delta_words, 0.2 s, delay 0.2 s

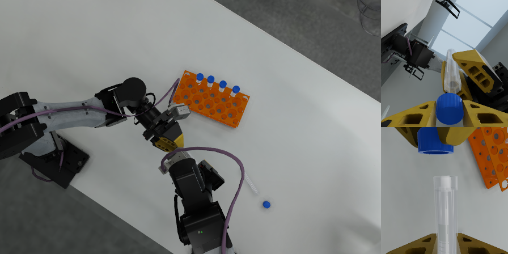R 25 785 -39, 4 91 41, 70 -32 64, 13. L -34 788 19, 67 6 -74, 42 -85 32, 20. Camera 971, 0 100 9, 100 0 0

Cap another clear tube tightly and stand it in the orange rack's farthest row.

R tipaway 0 close 13 L right 8 up 1 near 1 tipnear 1 tipleft 1 close 13
